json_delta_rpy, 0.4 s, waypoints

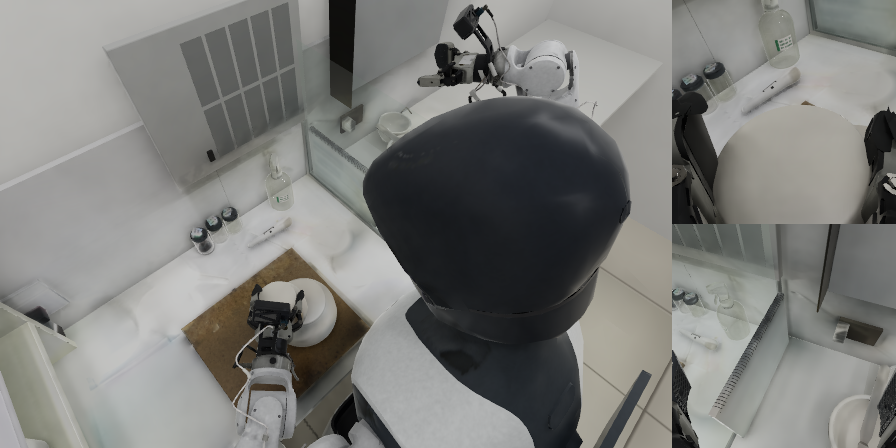R 454 -451 486, 90 37 -24, 38 -93 -1, 120. L 360 87 210, 74 -67 -1, -66 -72 -21, 86. Camera 19 226 951, 43 -39 -81, -68 -74 0

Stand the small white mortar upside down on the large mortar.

{"left": {"position": {"x": -3.6, "y": -34.4, "z": -3.1}, "rotation": {"roll": -0.5, "pitch": -0.5, "yaw": -4.1}, "grip": 0.42}}
